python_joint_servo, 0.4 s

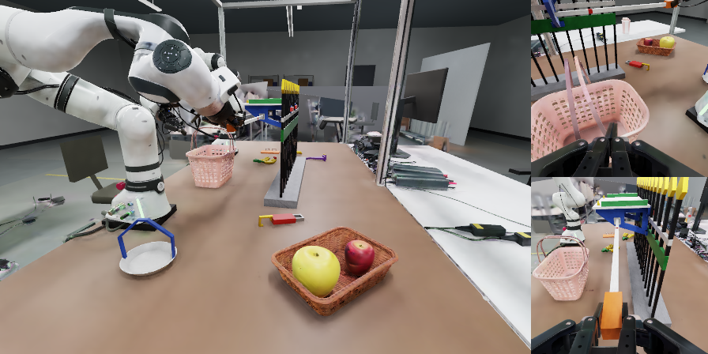R joints 37 -60 -67 -150 9 108 -98, 333 -520 356, 6 88 -47, 100 -6 2, 25. L joints -100 19 -17 -115 72 107 -129, -44 -97 267, 78 -37 -50, -43 -90 0, 0. Camera 556 -1301 454, -14 94 -32, 99 14 0
right.servo_j([0.642, -1.052, -1.175, -2.619, 0.155, 1.889, -1.716])
right.gripper.move(0.025)
left.servo_j([-1.743, 0.326, -0.303, -2.002, 1.262, 1.861, -2.249])
left.gripper.move(0.000)

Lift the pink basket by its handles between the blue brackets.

right.servo_j([0.656, -1.062, -1.181, -2.636, 0.166, 1.910, -1.729])
right.gripper.move(0.000)
